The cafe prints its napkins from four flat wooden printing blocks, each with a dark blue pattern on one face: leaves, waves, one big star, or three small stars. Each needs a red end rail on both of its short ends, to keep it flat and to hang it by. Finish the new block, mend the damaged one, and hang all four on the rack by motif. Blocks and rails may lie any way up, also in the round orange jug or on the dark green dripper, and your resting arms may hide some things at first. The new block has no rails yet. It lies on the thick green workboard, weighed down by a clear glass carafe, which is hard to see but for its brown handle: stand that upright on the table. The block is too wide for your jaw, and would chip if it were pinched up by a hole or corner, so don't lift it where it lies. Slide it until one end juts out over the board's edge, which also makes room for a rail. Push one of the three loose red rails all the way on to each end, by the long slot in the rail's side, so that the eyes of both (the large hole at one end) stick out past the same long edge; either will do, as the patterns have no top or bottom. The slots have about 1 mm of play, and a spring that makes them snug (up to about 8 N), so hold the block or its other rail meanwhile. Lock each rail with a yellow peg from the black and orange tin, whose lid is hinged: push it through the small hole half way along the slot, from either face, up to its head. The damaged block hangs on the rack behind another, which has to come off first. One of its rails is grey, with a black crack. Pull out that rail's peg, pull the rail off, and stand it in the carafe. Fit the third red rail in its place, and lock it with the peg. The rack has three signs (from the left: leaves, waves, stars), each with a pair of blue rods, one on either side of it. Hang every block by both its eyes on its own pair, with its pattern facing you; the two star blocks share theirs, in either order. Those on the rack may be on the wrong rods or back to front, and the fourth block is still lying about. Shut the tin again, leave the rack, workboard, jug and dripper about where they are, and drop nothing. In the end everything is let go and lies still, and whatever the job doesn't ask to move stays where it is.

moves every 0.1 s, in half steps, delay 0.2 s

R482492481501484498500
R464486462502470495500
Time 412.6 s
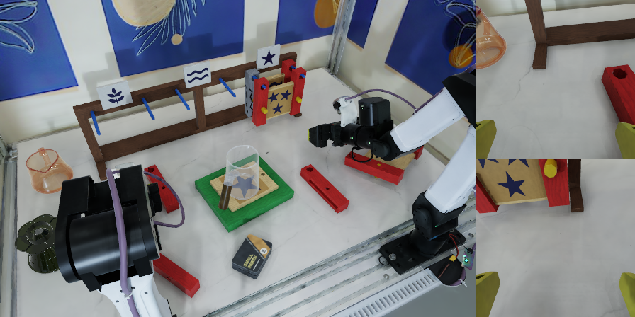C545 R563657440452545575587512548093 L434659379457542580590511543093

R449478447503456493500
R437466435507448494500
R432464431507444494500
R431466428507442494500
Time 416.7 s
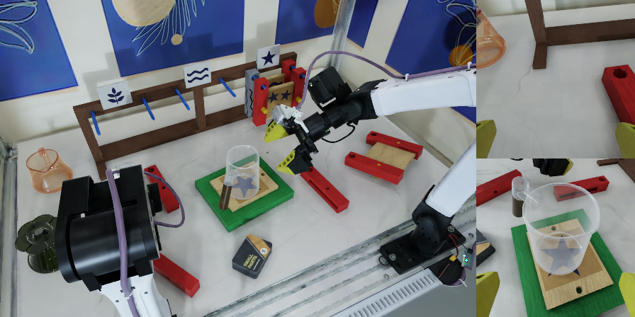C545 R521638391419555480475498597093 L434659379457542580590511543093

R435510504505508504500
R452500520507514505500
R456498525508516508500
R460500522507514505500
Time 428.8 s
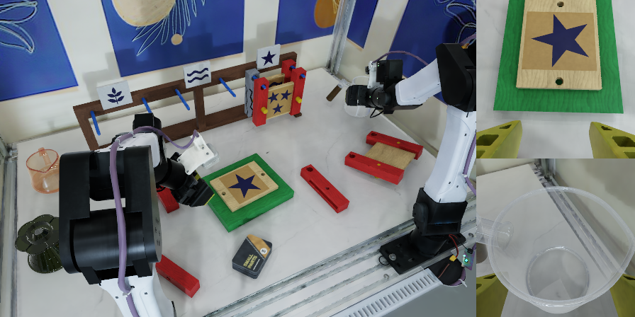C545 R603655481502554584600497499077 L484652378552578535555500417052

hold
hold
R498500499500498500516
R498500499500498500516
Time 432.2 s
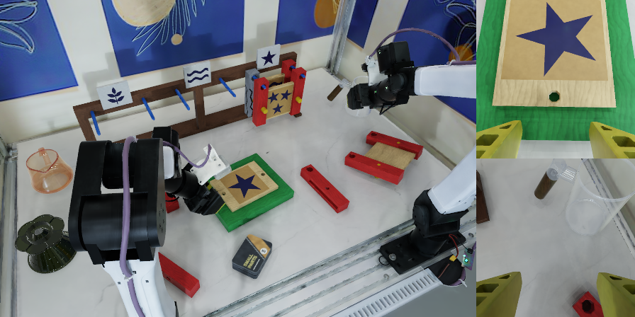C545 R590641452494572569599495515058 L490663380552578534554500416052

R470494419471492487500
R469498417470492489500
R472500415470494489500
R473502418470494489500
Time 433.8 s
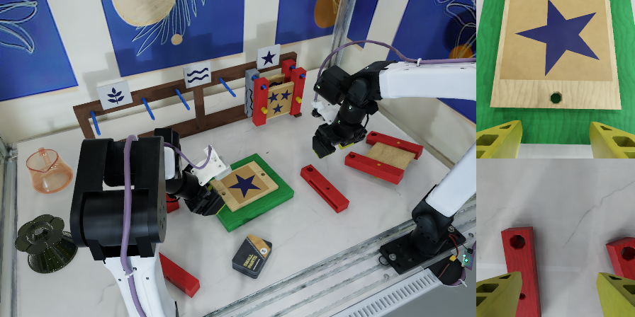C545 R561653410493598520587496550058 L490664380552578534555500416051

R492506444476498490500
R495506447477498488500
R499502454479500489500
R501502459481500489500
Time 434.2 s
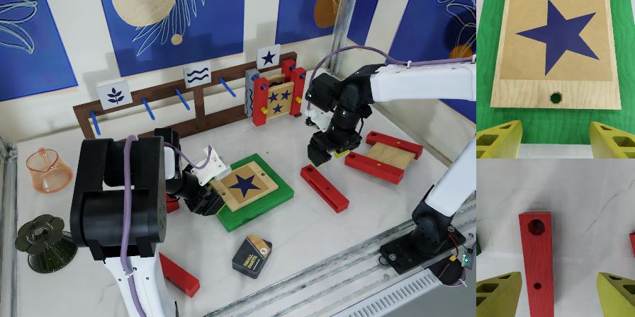C545 R558655404495599513585498552058 L490664380552578534555500416051

R504500460482500490500
R504500460483500488500
R504500460483500488500
R505500463483500488500
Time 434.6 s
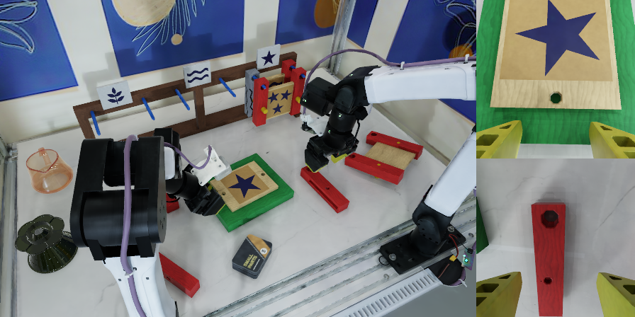C545 R557656401495599509584499554058 L490664380552578534555500416051

R507498468485502489500
R509494474487502490500
R510494476489502491500
R512494477489502491500
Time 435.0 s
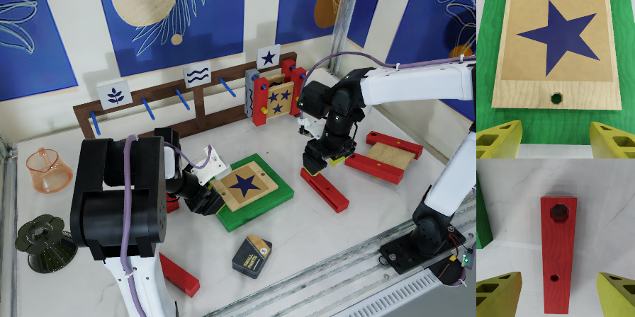C545 R556657399496600506584500555058 L490664381552578535555500416051

R512494477489502491500
R512494477489502491500
R514496478491502492500
R514498482491502492500
R513500486494502493500
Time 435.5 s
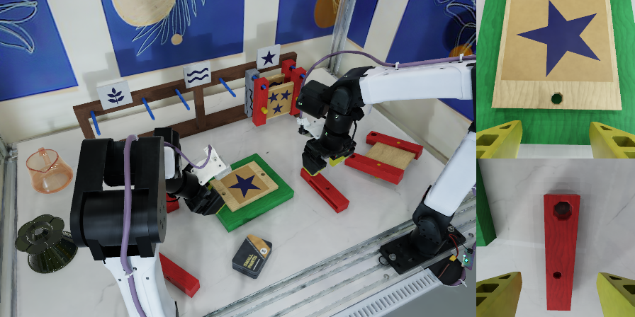C545 R555657398497600505584500555058 L490664381552578535555500416051

R508500492495500496500
R504500495
hold
hold
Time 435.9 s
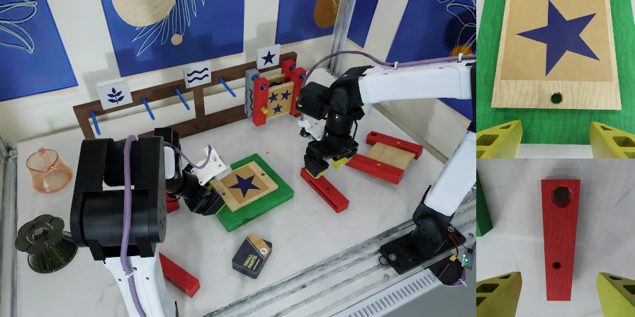C545 R557657396500600501584499554058 L490664381552578534555500416051

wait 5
R499518502
R499532502
R499536502
R500542500
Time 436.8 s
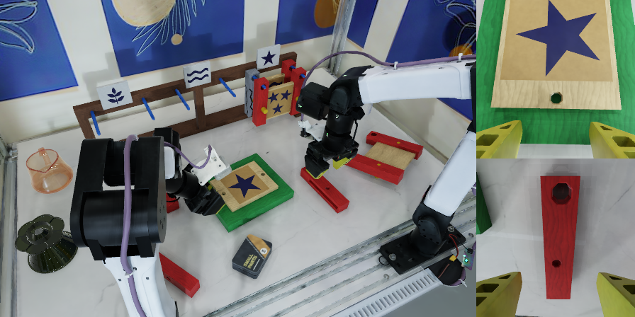C545 R557657396501600501584499554058 L490664381552578534555500416051

R499540502
R497538503
R497532501
R499530502
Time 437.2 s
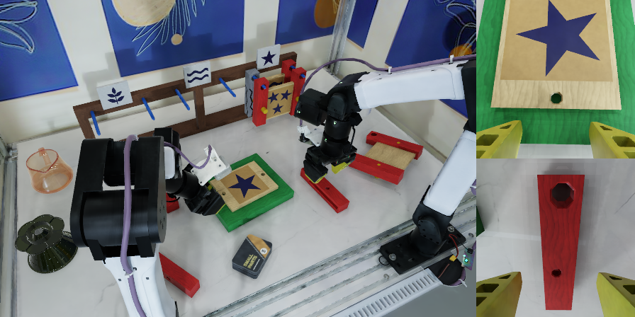C545 R557661396501600500584499554058 L490664381552578534555500416051

R500528500
R500532500504500502500
R500532500
R500526500
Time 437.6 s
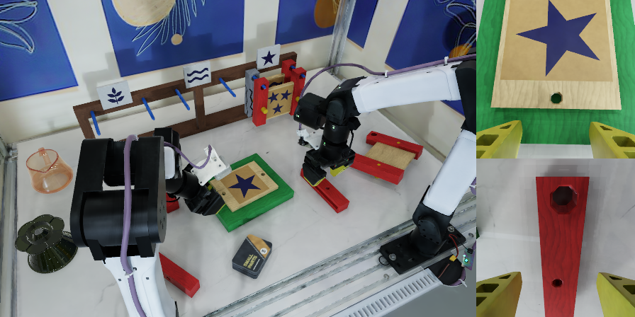C545 R557664396501600501584499554058 L490664381552578534555500416051

R500520500
R500516500
R503514499
R503514499
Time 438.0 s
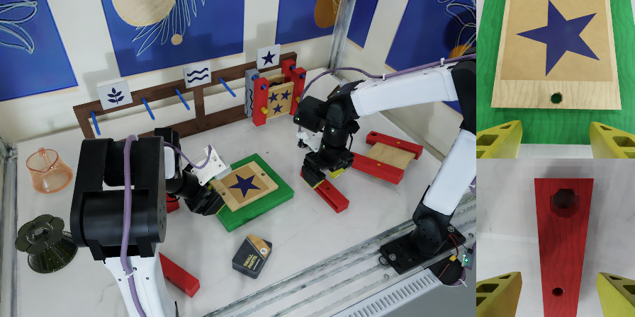C545 R557666396500600501584499554058 L490664381552578534555500416051

R503514497
R503512499
R502506501
hold
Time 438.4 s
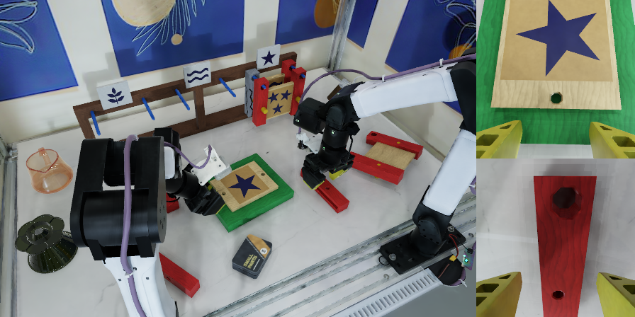C545 R557667396500600501584499554058 L490664381552578534555500416051

hold
hold
hold
hold
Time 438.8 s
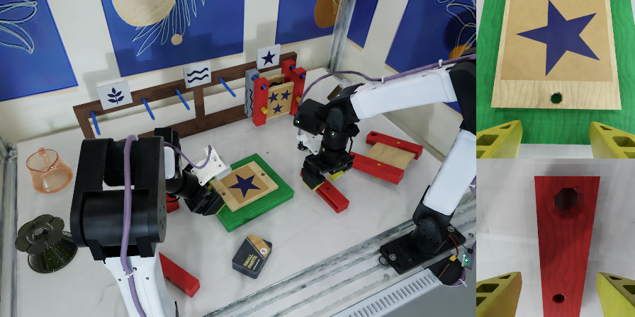C545 R557668396499600501584500554058 L490664381552578534555500416051

R502500501501500498460
R502500501501500498460
R502500501501500498463
R502500501501500498468
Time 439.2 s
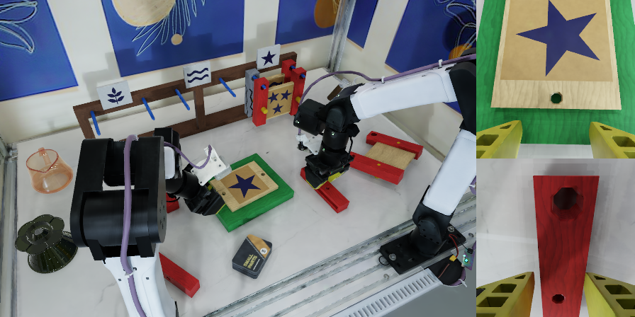C545 R557668396500600501584500554035 L490664381552578534555500416051

R502500501501500498468
R502500501501500498468
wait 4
R502480501 L500506500
R502460501 L500512500
R498444504 L500514500
R492430509 L500516500
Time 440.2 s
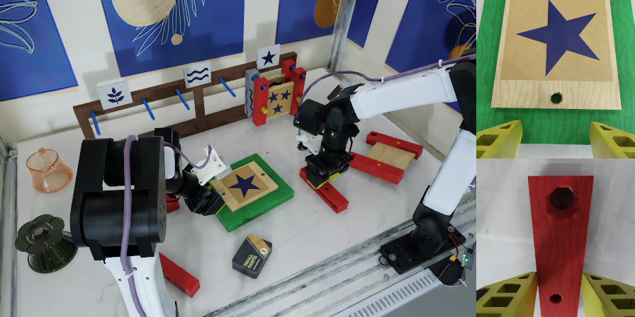C545 R557667395500600501584499554033 L490664380552578534555500416051

R474430526 L499512502
R461436540501498503490 L499508502
R464454537 L499508502
R464472541 L501506503
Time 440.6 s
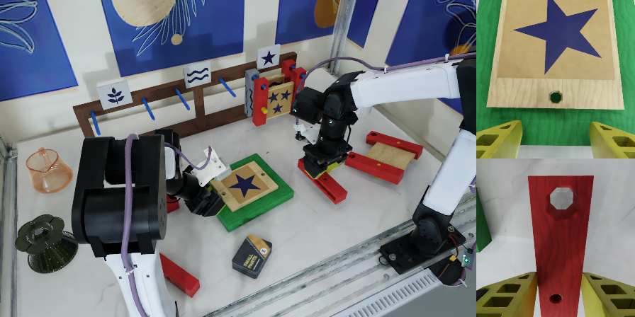C545 R553659399499600503584499554033 L490665380552578533555499416051

R463478545497494497490 L505506504
R455476552498494499490 L507506503
R468478543502494501490 L506506501
R492480523 L508506501
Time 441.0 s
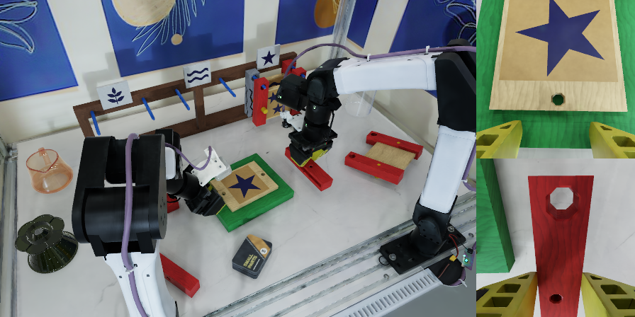C545 R544656405499600503584499554033 L490665381553578534554500416051

R508484508 L509506504
R510486507 L516506509
R508486508 L520504513
R505486509 L524502519
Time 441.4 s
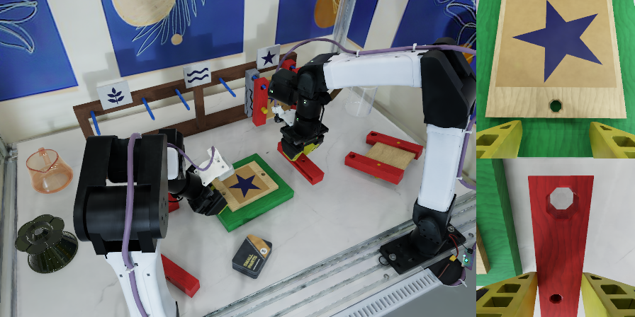C545 R541655408499600503584499555033 L492666382553578534553501415051

R505486509 L525502522
R503486508 L523502521
R502490505 L518502519
R501494503 L514502517
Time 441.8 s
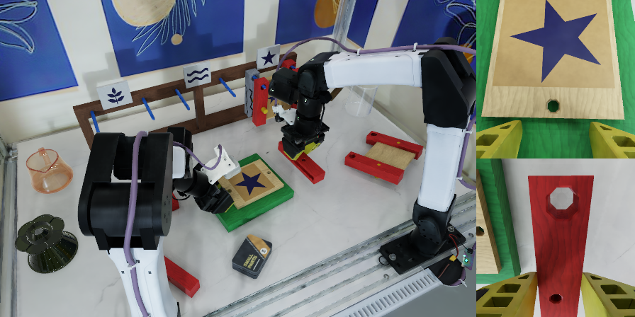C545 R542655409500600503583499556033 L496666383553578534553501415051

L514502517
L514502517
L514502517
L511502516
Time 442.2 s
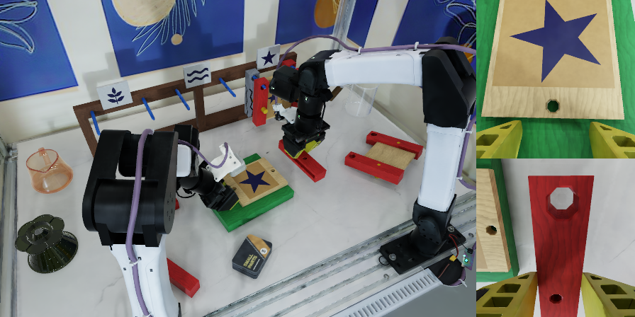C545 R542654409500600503582499557033 L499666385553578534553501415051

L506502511
L503502508
L501502507
L499502506
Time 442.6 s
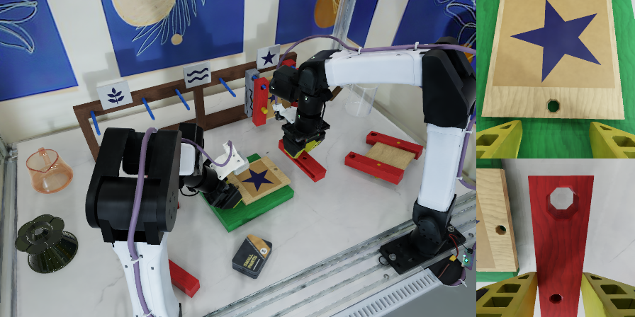C545 R542654409500600503582499557033 L500666386553578534553501415051

L499502506
L499502506
L498502505
L498502504
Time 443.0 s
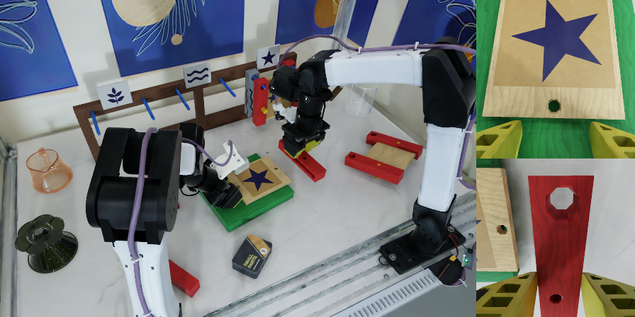C545 R542654409500600503582499557033 L500666387553578534554500416051

hold
hold
hold
R488510512499496502490
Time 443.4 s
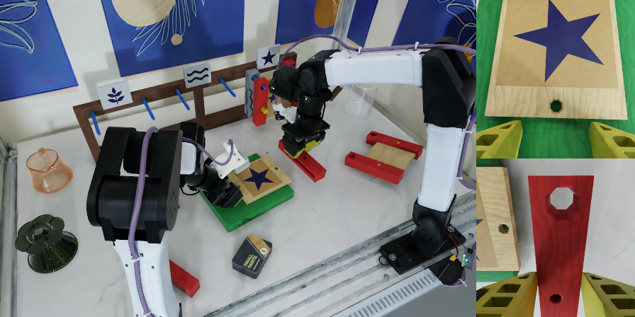C545 R542654409500600503582499557033 L500666387553578534554500416051

R474524524499492502490
R465538535500488500490
R463550534498488499490
R469548526498488499490
R469538521499490502490
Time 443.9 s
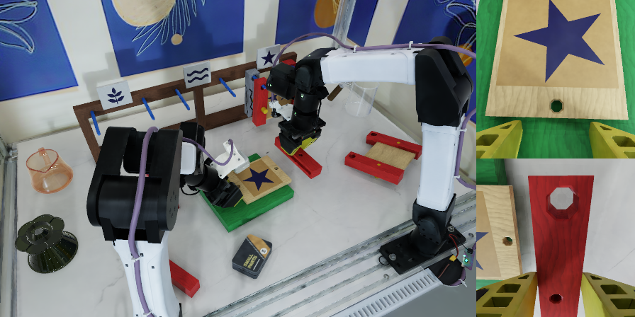C545 R539655413499600503581499558033 L500666387553578534554500416051

R468530519501490503490
R467530516501492503490
R471532511499492502490
R475530507500494500490
